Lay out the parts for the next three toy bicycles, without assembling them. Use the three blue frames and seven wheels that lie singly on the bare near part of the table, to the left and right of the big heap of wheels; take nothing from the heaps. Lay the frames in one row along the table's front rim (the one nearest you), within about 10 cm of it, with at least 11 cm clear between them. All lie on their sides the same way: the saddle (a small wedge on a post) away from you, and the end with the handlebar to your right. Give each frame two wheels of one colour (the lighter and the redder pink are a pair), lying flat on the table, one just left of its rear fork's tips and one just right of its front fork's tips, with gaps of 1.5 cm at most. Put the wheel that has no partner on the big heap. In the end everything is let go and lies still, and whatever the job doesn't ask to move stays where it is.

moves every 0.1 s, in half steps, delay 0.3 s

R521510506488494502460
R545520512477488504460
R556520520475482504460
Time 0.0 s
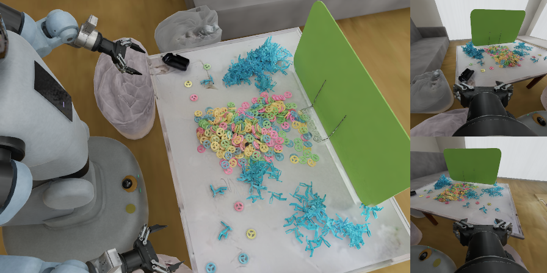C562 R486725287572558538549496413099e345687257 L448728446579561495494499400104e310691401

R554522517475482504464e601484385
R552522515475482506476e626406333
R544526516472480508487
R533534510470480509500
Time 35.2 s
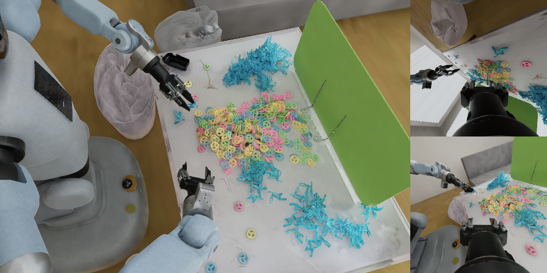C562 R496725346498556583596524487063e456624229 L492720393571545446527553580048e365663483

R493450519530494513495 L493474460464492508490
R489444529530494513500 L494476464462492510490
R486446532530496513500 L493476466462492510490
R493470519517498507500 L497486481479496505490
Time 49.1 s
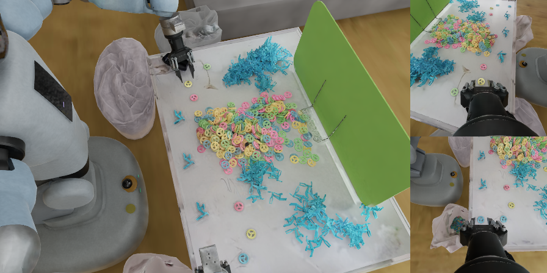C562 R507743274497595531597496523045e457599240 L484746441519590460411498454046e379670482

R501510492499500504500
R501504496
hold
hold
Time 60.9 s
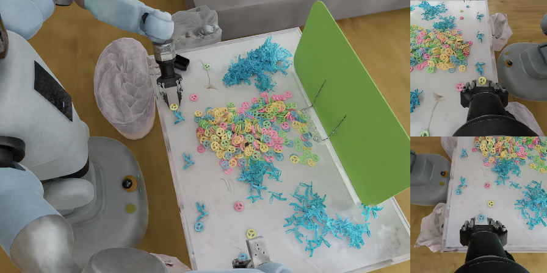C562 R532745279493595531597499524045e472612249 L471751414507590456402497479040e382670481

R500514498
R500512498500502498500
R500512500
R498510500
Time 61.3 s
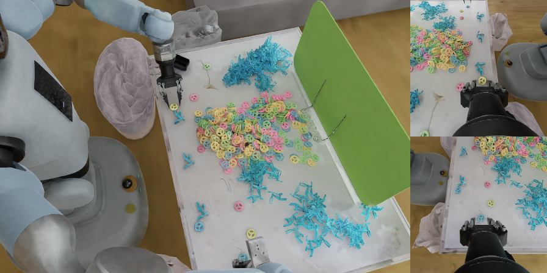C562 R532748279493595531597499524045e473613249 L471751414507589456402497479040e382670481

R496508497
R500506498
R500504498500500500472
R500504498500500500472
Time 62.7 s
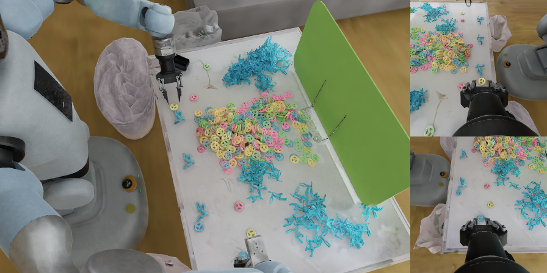C562 R531742282495595531597497523029e470609248 L473742415507590458402497478040e383669482

R455484553 L537494522508500501505
R462492544e486492489 L528498515e530484501
R462494544e489496490 L526506515506500501500e528482503
R460494554 L527514521508500501500
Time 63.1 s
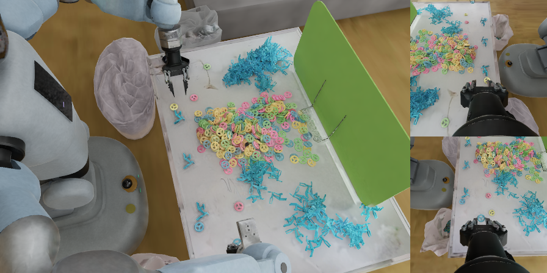C562 R524735291495595531597497523029e465603246 L479738419506592461402497479044e389668482

R466496545 L522510512
R466496545 L518514513506500501500
R461498550 L522520516508500501500e527488498
R469496539 L515514507e520484501
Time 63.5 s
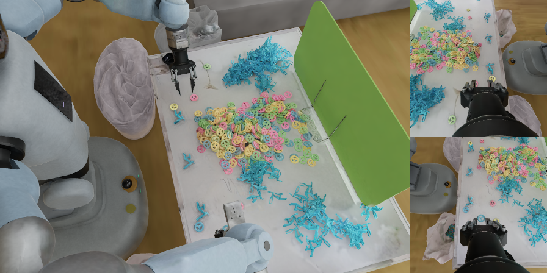C562 R517735299494595531597498524029e464601245 L484740421505593464402497478045e395666481

R469498537 L512512510506500501500
R468498545 L514516511508500501500
R456496557 L516520511510500502500
R458496556e502504500 L514520511508500501500
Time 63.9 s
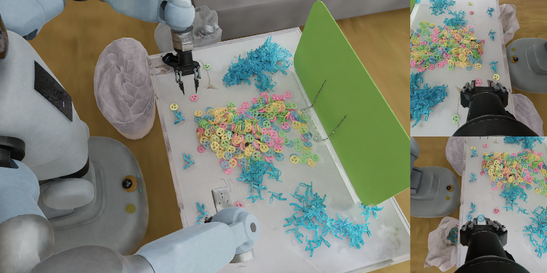C562 R512735307495595531597498523029e464600246 L487742423504595468402497478045e399665481

R461498552e504506501 L507512505e514484500
R461502550 L502504502e509478506
R460506544 L501500506
R462506542 L501500504
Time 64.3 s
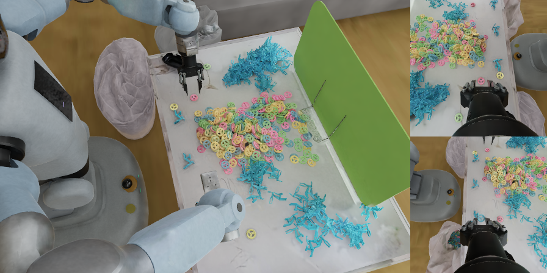C562 R505734318495595531597497523029e465599248 L490746424503596472403497478045e402665480

R465514537
R470520533
R478530521 Le503484505
R484536511 Le505480505
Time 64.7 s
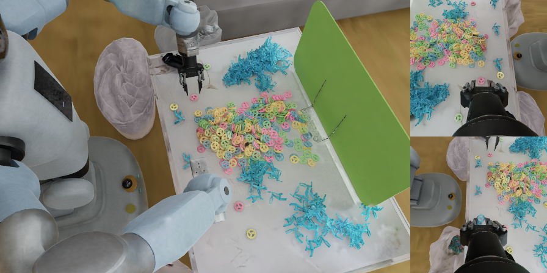C562 R498736327495595532597497523029e467600251 L490746425503596473403497478045e403662480

R492538501e516530501
R496532497e512528498
R501520496
R501516494
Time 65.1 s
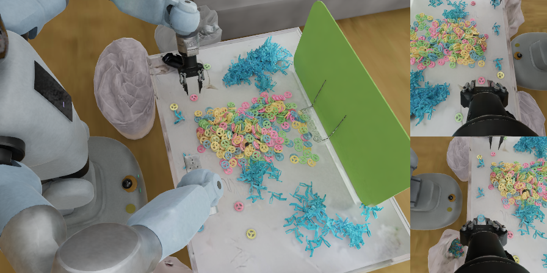C562 R495743329494595531597498524029e470603252 L490746425504596473402497478045e404661481

R503516494
R503518494 Le506482503
R501516496 Le506480503
R501512496
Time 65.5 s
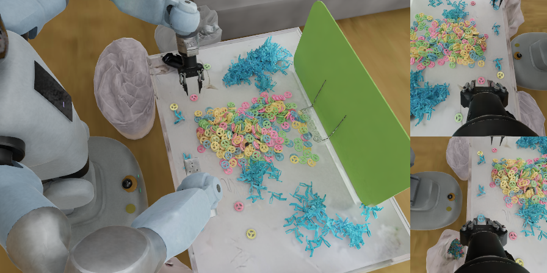C562 R495746328495595531597498524029e472606252 L490746425503596473402497478045e404660481

R501512496
R501512496
R501510496
R500508498
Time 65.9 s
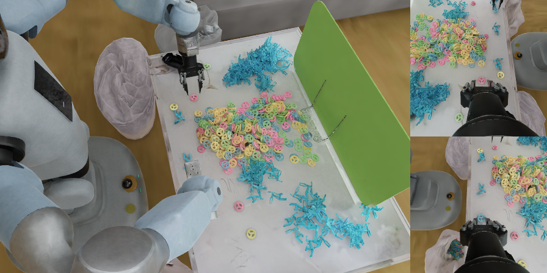C562 R495749328495595532597498523029e473608253 L490746425504596473402497478045e404659481

R500504498500500500514
R500502498500500500512 Le504486503
R500500498500500500509 Le504486503
hold
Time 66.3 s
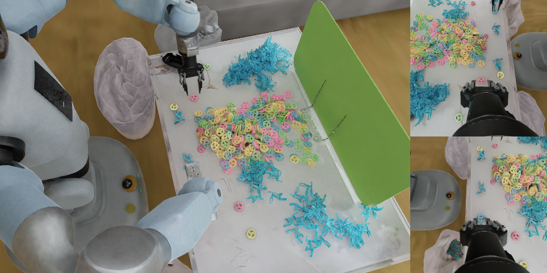C562 R495750328494595532597498523031e473609253 L490746425503596473402497478045e404658481

hold
hold
hold
hold
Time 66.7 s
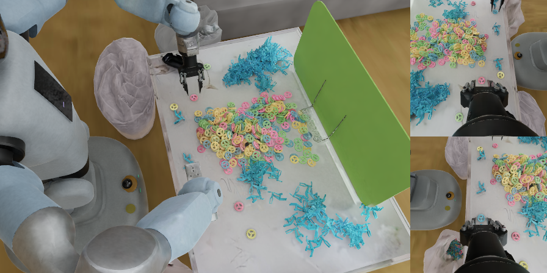C562 R495750328495595532597498524040e473609253 L490746425504596473402497478045e405657482

hold
hold
hold
hold
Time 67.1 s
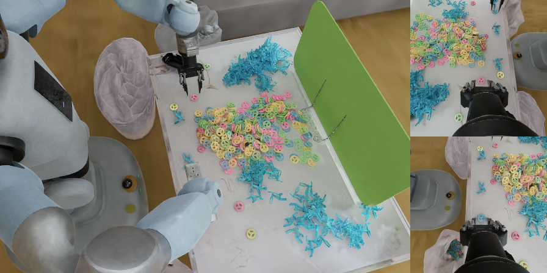C562 R495750327494595532597498523040e473609253 L490746425503596473402497478045e405657482

L500508500
L500516500
L496520499
L494518497
L496516497
L498516498
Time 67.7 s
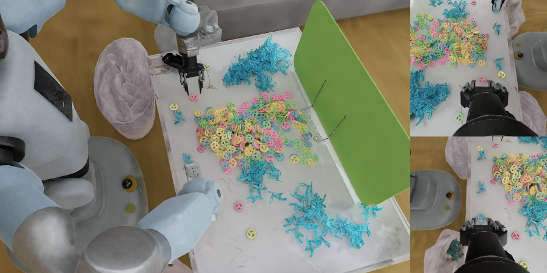C562 R495750327494595532597498523040e473609253 L490748425504596473403498478045e405657481

L496514497
L496512499
L498510498
L498508498502500500473
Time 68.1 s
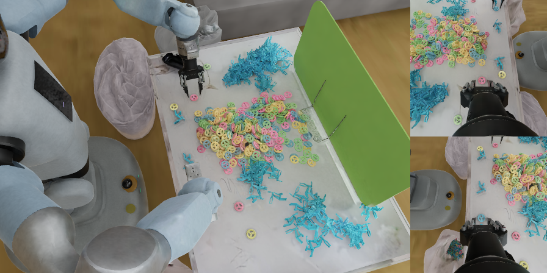C562 R495750327494595532597498523040e473609253 L490750425504596473403498478045e405658481

L498506498502500500473
L496504497500500502480
L496504497500502502490
L496504497500502500490
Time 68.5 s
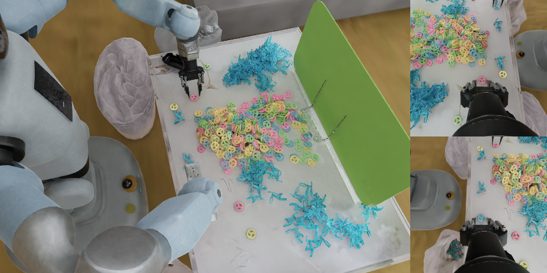C562 R495750327494595532597498523040e473609253 L490751425504596474403498478029e405658481

L496504497500500500490
L496504497
L496504499
L496504499
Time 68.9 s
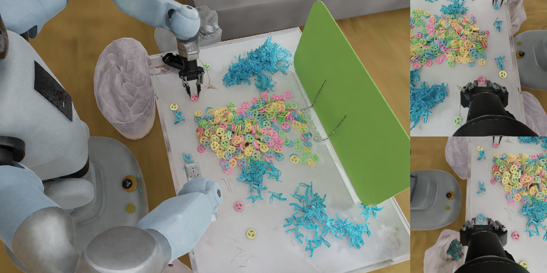C562 R495750327494595532597498523040e473608253 L490751425504596473402498478029e405658481

L496502499
R504470499 L497472495498500498490
R509438495 L496440489495502493490
R531428483 L500420464491504482490
R546434469 L500420439486506473490
R559458463498500498506 L491448423486508473490
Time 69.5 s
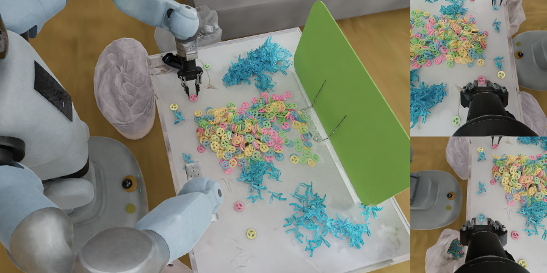C562 R496745327494595532597498524040e471606252 L489747424505596472402498478029e402657482

R563478464498500498506 L487474423486508475490
R541492472e497508491 L487490445490506484490
R543496473e500512490 L487494447493506483490
R548500470 L493492436490508476490
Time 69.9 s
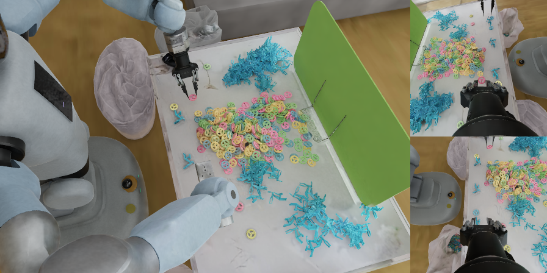C562 R506735320494595531597498524045e467602248 L488736410521590462403515482029e394656484

R538502478 L486496449492508487490
R537502476 L488496453492508485490
R541502472 L496494442492510476490
R555502465 L483500430497518481490
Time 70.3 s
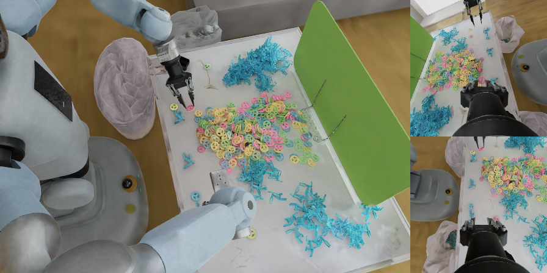C562 R514735315494595531597498524045e467603248 L487736400530585457405526485029e389657485

R552502466 L483500430504524487490
R548506470 L487496433511524498490e547530484
R545508473 L488494437515522509490e571532477
R541512474 L498492441514518513490
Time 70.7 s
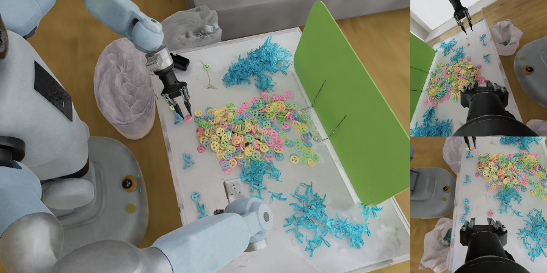C562 R522735309494595531597498524045e469605249 L485737390535581453407537495029e391660484

R540514476 L500496449516516513490
R534518479 L501508458517516517490
R532522481 L502514462517514519490
R527522484 L508522475515512519490
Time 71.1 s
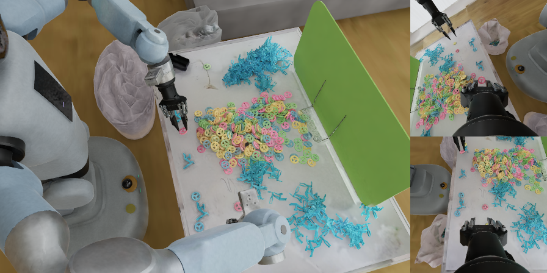C562 R530737303494595531597498524045e471608251 L481737378520589458404527511029e406664479

R525522486 L509528483515512519490
R520522489 L510532491517512521490
R515522492 L512528492515512521490
R509514497 L514516498508506512490
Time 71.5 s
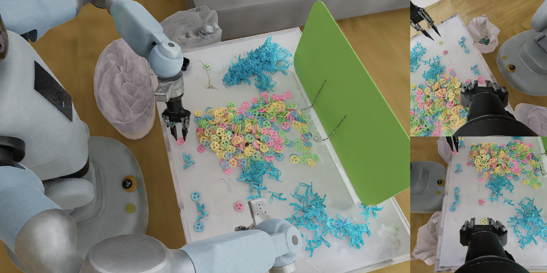C562 R535741300494595531597498524045e474612253 L480742372502595467403510524029e423665470

R508512499e504516499 L512512502506500503490
R508512499e504518499 L506514499504500503490e517484493
R507512497 L505514495e518482491
R502508498 L510510500
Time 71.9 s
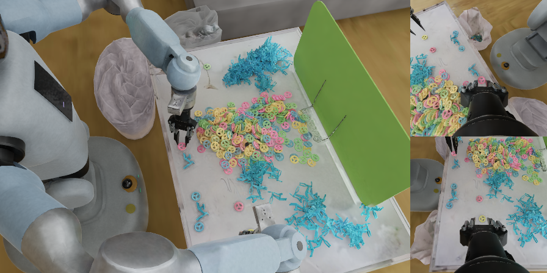C562 R538743298494595531597498524045e476614254 L481747371491596474404498529029e433664464

L508508499
R499502504 L507508497
R499500504 L505508497
R499502504 L502508498e506490499
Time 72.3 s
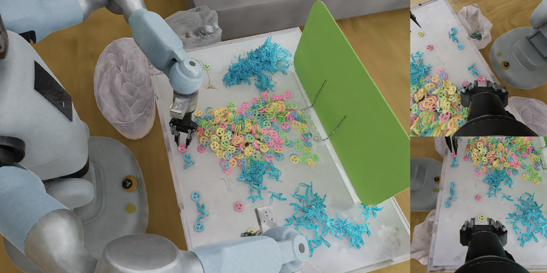C562 R539745297494595531597498524045e476616254 L481749370489596475404497529029e435663462

L502506498e506486499
L504502503500502498514
L504502503500502498513
L504500503500500500510
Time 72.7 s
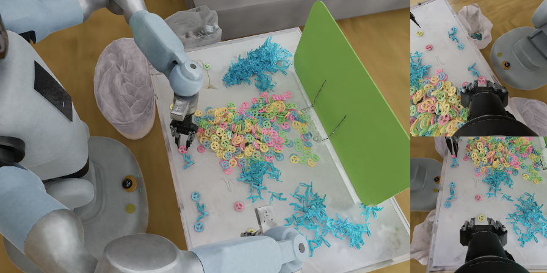C562 R538745297494595531597498524045e476616254 L481751370489596475405497530030e436662462

L506498501
L506496499
L504496499
L504496499
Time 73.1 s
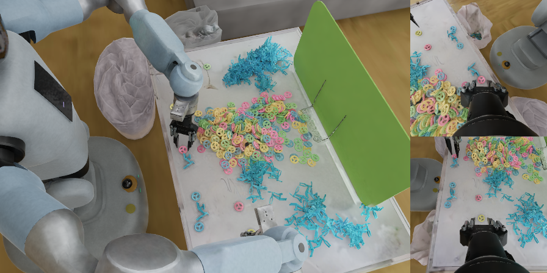C562 R538745298494595531597498524045e476616254 L481752370489596475405497530040e436662462

L504498501
hold
hold
hold
hold
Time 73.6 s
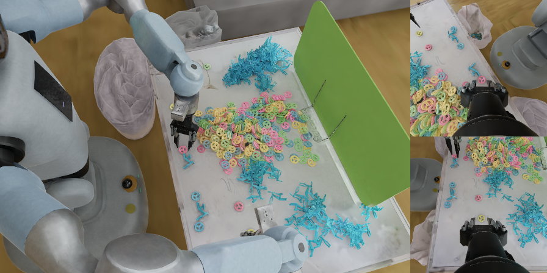C562 R538745298494595531597498524045e477617254 L481751370489596475405497530040e436662462

R502508500
R502514498
R500518498
R500514498
R500512500
R500510500
R500508500
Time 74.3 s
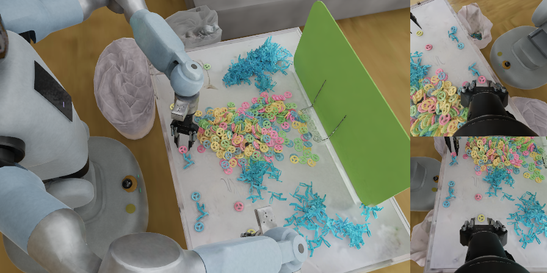C562 R539748297494595531597498524045e477618254 L481751370489596475405497530040e436662462

R500508500
R500508500
R500504500502500500472
R500502500502500500472
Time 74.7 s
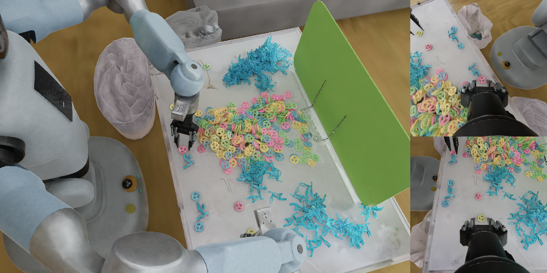C562 R539750297494595531597498524045e478619255 L481751370489596475405497530040e436662462

R500500498500502500480
R498500498500502500490
R498500498500500500490
R498500498500500502490
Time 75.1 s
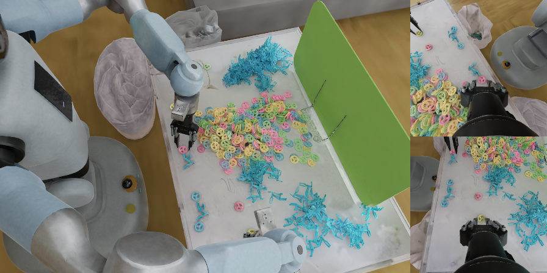C562 R539750298494595531597498524029e478620255 L481751370489596475405497530040e436662462

hold
hold
hold
hold
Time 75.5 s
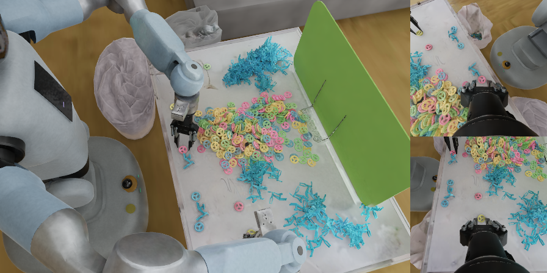C562 R539750297494595531597498524029e478620255 L481751370489596475405497530040e436661462

R497468506 L501466504
R494436509 L502434511500498500500
R480418537500496498490 L513420541500494498500
R459424560 L515426567500492498500
R447454572500494500490 L518456576502490498505
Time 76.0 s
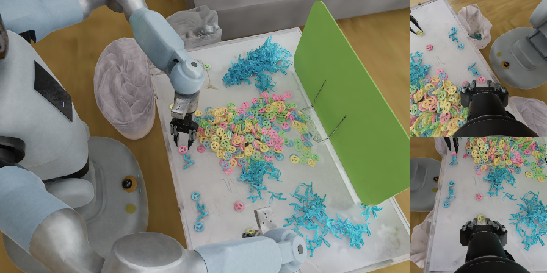C562 R538745299494595532597499524029e477616254 L482745371489596475404497529040e435659464

R451480565 L515480565502494498505e471462530
R451492563500496502490 L512494563500494500500e474466524
R468492543 L510496548
R472494544500496500490e498500498 L510500546502496500500
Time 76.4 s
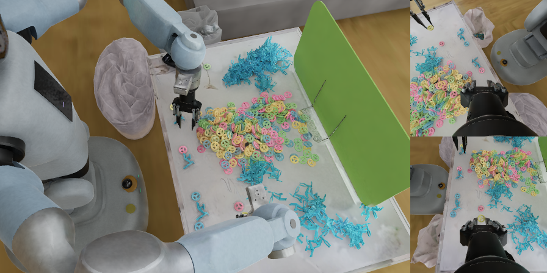C562 R529735312493595531596498526029e473608253 L485735386491596475403498524044e429651471

R465498549e500502498 L509502552502496502500
R455500565502496500490 L515502567502492500500
R451502563 L515502567500492500500
R455498563500494500490 L511502567500494500500e477478516
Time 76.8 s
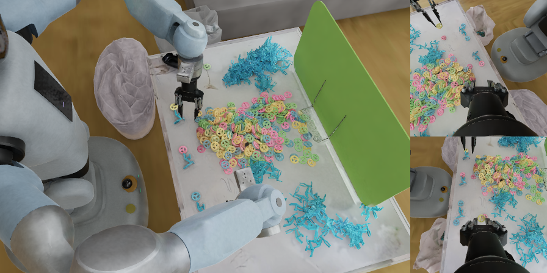C562 R524734320493595530596498528029e473607254 L487735394492596475402497521045e425648474

R458498558 L512502563502492500500e482476513
R458498558500496500490 L514502563502492500500
R455500559500496500490 L514502563500492500500
R458500554 L510502559502492502500
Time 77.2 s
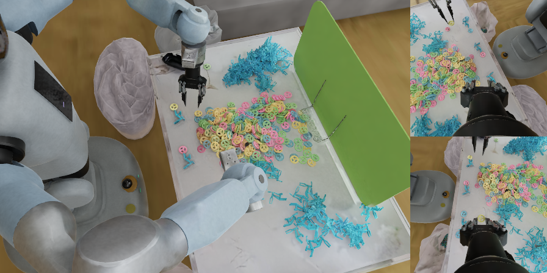C562 R515734332492595530595498530029e475606257 L490735407494597475401498516045e420645477

R458500554500496502490 L511502557502494502500
R458500556500496502490 L512500559500494500500
R463500549e511510516 L509502554500492500500
R463502549500496500490e511510516 L509502552502492500500
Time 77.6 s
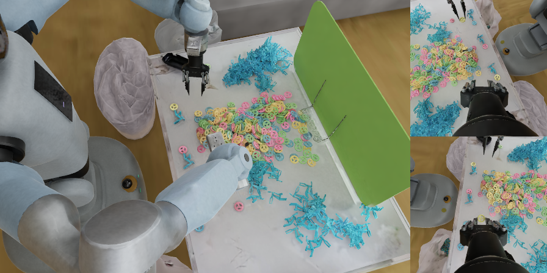C562 R508734343492595530595498532029e477605262 L492735418494596474401497512045e417644479

R460502556500494500490 L511502555500492500500e493486503
R464500545 L510500548500494500500e495482503
R466500543 L509502552502492500500
R463502551500498500490 L511502553502492500500
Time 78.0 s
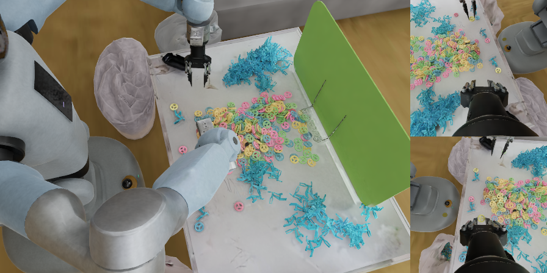C562 R501734354491595530594498535029e479606266 L495735429496596474400498507045e414643480

R469500541 L507502544502494502500
R469500539500494500490e507488540 L507502544500494502500
R465502549e509486552 L510502548500492500500
R458500556500494500490 L510506559500488500500
